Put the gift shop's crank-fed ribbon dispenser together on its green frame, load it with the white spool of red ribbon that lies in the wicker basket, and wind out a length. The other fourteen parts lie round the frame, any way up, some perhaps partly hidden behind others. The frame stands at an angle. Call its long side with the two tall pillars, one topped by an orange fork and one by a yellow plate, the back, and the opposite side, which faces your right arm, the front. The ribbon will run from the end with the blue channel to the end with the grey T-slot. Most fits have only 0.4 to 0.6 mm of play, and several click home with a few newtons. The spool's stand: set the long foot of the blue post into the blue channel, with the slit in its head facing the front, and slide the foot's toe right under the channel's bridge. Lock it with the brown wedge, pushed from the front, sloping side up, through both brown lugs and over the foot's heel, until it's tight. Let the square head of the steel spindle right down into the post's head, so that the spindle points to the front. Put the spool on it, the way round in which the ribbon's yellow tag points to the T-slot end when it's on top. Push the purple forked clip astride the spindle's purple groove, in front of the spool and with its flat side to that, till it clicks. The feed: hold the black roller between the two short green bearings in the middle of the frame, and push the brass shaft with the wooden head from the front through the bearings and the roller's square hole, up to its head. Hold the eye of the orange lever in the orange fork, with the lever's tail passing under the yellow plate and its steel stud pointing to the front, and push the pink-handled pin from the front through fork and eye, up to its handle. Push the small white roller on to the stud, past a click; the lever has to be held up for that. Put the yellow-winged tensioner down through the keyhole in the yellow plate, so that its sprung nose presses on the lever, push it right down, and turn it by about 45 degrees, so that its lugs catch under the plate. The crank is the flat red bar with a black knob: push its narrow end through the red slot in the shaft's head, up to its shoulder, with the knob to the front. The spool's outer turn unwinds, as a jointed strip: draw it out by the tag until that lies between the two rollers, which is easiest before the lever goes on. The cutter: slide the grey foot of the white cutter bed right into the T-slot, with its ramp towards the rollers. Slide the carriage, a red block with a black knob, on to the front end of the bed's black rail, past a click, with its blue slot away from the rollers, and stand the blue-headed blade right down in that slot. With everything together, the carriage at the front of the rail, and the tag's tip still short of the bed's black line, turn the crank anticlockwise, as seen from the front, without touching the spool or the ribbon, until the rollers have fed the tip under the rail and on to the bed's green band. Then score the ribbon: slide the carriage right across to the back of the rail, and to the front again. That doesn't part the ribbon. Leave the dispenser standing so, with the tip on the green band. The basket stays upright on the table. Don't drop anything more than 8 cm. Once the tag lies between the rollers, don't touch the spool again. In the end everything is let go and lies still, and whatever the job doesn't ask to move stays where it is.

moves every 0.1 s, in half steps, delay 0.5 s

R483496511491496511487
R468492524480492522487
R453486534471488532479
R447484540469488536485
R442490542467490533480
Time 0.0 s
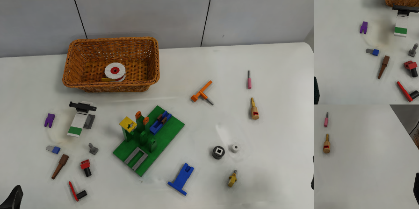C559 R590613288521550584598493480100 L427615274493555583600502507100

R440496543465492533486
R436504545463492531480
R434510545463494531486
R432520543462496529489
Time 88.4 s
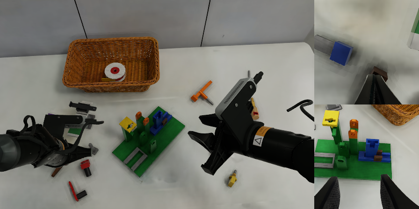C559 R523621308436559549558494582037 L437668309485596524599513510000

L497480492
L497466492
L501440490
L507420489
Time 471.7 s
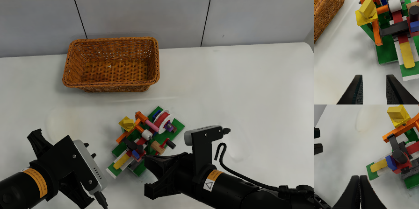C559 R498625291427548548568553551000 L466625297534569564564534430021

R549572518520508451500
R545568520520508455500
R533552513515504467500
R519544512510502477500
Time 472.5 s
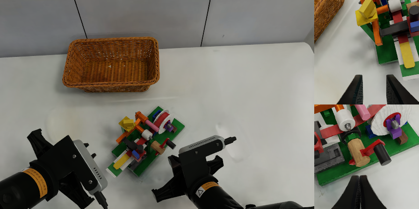C559 R511645299461561569588503547000 L466625297534569564564534430021

R495520508502498494500
R495518508502498494500
R493518507
R494520506502500494500
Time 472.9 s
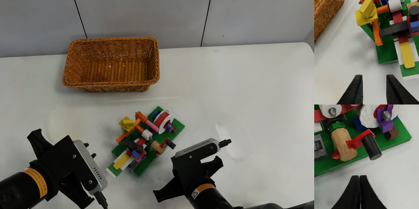C559 R513651301467562572588493547000 L466625297534569564564534430021

R496514504
R498508502
R500506500
R500506500
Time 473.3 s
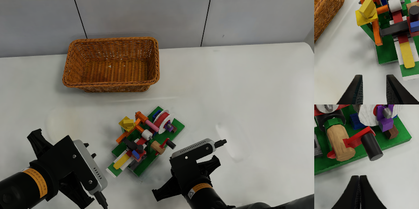C559 R512654302469562573588489546000 L466625297534569564564534430021

R500506500
R500504500
hold
hold
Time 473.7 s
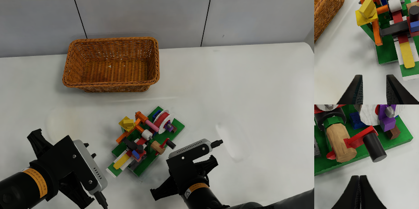C559 R512656303471562573588487546000 L466625297534569564564534430021

hold
hold
hold
R498502504
R493502507
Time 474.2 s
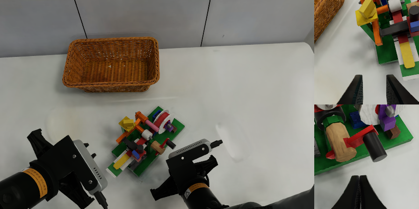C559 R512656303471562573588486546000 L466625297534569564564534430021

R491500507
R487500507
R483500507
R488502503
R486502503
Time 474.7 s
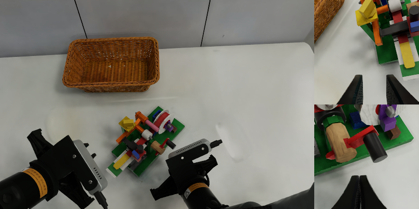C559 R512656303471561573588486546000 L466625297534569564564534430021

R486504505498496500500
R486504503
R484504503
R484502503
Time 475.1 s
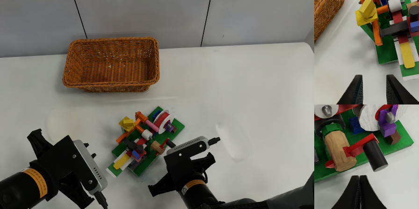C559 R510656305471561574588487545000 L466625297534569564564534430021

R486502503
R490504499
R488502497
R488500497
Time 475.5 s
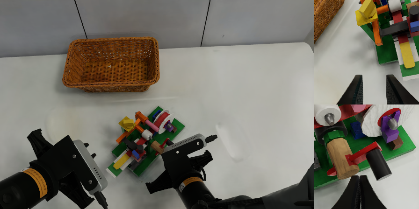C559 R509656307471560574588487545000 L466625297534569564564534430021

R488500497
R488500497
R490500497
R490500497
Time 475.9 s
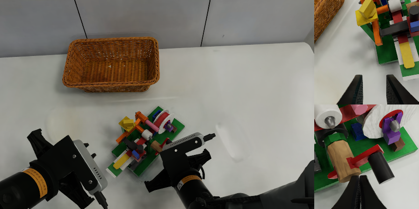C559 R508656307471561574588487545000 L466625297534569564564534430021

R492498497
R492498497
R507498485
R521496470
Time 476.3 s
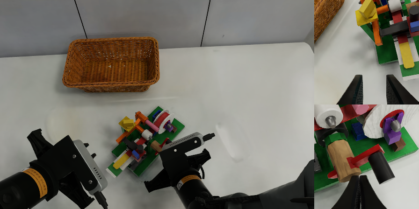C559 R508657307471561574588486545000 L466625297534569564564534430021

R527472460498494506500
R536446455495492510500
R519428459490488519500
R499426458486482525500
R477428462483474531500
R463432465485470531500
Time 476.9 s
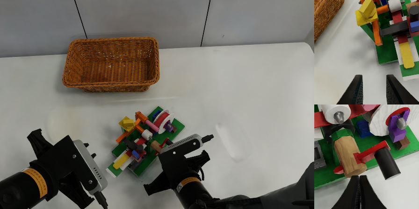C559 R508656305469561573587487548000 L466625297534569564564534430021

R452430470489466531500
R448424472491466531500
R450408472493464532500
R456398468496460530500
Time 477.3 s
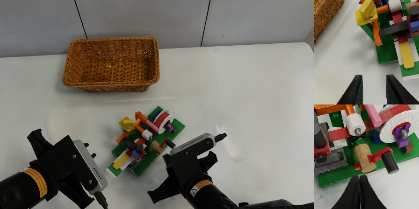C559 R506643299455559567583501555000 L466625297534569564564534430021

R476392468502458522500
R493390465507456519500
R524398472516458503500
R550410478521462494500
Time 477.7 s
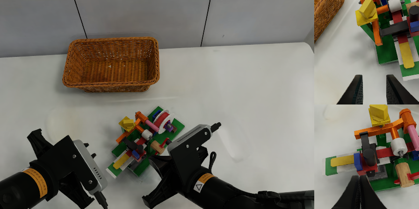C559 R498631294433553553569518570000 L466625297534569564564534430021

R567442495524476480500
R568470505522488476500
R561490515518498477500
R545498512511500485500
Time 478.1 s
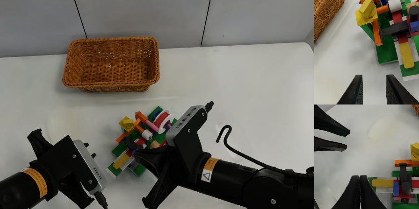C559 R493613290417542536548524584000 L466625297534569564564534430021

R527506512507502491500
R515510513507502493500
R511512515506502494500
R507514515506502494500
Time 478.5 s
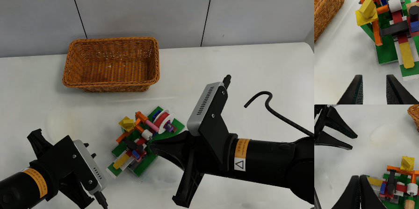C559 R502603290416546530537508592000 L466625297534569564564534430021

R505518512504502494500
R505520512502502494500
R505522512502502494500
R505522512502502494500
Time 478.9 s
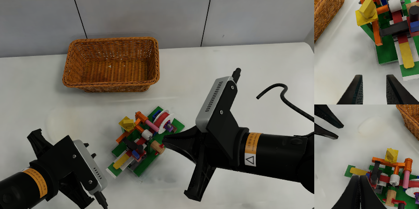C559 R506604293420550533538501592000 L466625297534569564564534430021

R503518508
R502514504
R502512502
R502510500
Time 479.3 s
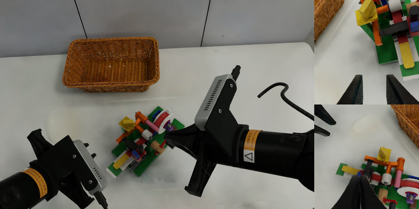C559 R507605295422551535538496592000 L466625297534569564564534430021

R502510500
R502510500
R502510500
R502508500
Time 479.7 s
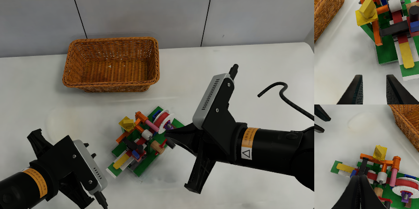C559 R507606296423553536538493592000 L466625297534569564564534430021

R500504500
hold
hold
hold
R500500500500500500540
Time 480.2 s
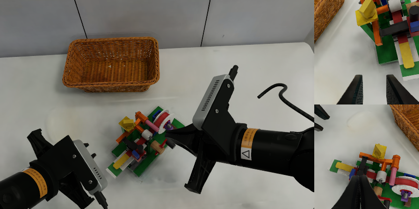C559 R508607297423553536538493592000 L466625297534569564564534430021

R500500500500500500540
R500500500500500500540
R500500500500500500528
R500500500500500500514
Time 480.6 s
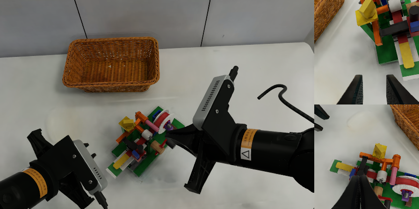C559 R508607297423553536539494592000 L466625297534569564564534430021

R500500500500500500505
hold
hold
hold
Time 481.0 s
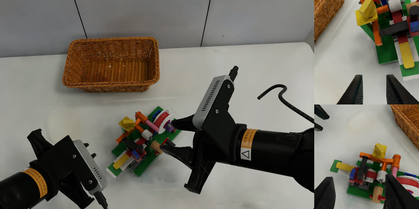C559 R508607297423553536539494592050 L466625297534569564564534430021

hold
hold
hold
hold
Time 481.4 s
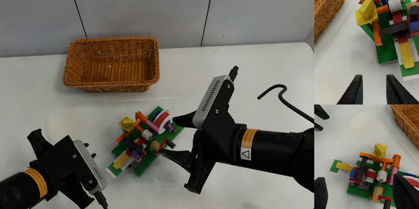C559 R508607297423553536539494592059 L466625297534569564564534430021

hold
hold
hold
hold
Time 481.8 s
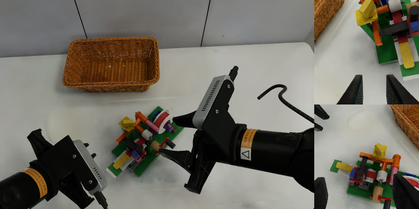C559 R508607297423553536539494592059 L466625297534569564564534430021

hold
hold
hold
hold
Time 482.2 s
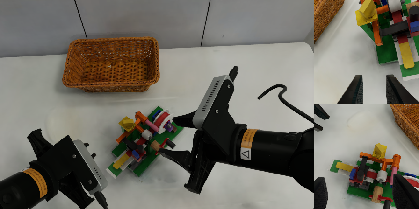C559 R508607297423553536539494592059 L466625297534569564564534430021

hold
hold
